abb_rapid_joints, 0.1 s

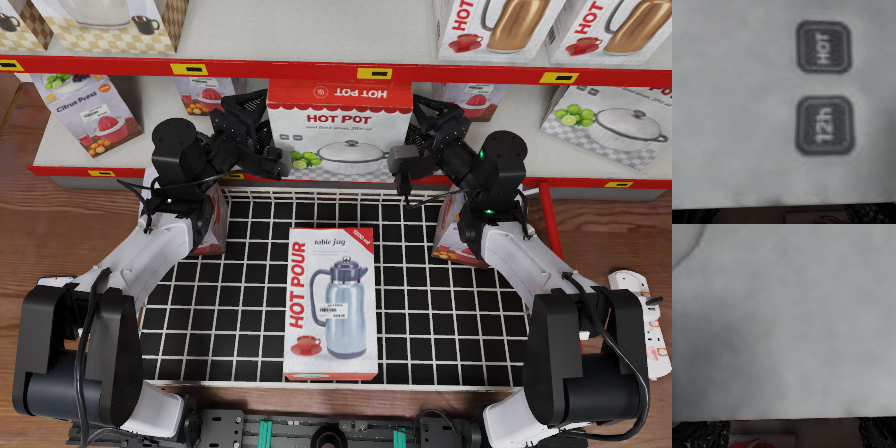R joints 6 99 57 40 -32 -88, 491 -113 279, 80 60 -4, 6 -2 100, 63. L joints -6 96 56 34 30 90, 486 126 280, 82 -56 -9, -8 4 -100, 62. Camera 21 4 864, 41 0 -91, 3 -100 1
T_ROB_R: MoveAbsJ [6.2,99.5,56.9,40.1,-31.6,-87.9], vmax, fine, tool0;
T_ROB_R: g_MoveTo 62.6;
T_ROB_L: MoveAbsJ [-5.8,95.7,56.3,34.5,29.9,90.1], vmax, fine, tool0;
T_ROB_L: g_MoveTo 62.1;

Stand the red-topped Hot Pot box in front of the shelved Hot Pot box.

T_ROB_R: MoveAbsJ [8.0,105.6,66.4,38.1,-36.2,-87.5], vmax, fine, tool0;
T_ROB_R: g_MoveTo 61.8;
T_ROB_L: MoveAbsJ [-8.3,99.9,65.2,32.0,38.5,90.9], vmax, fine, tool0;
T_ROB_L: g_MoveTo 61.8;
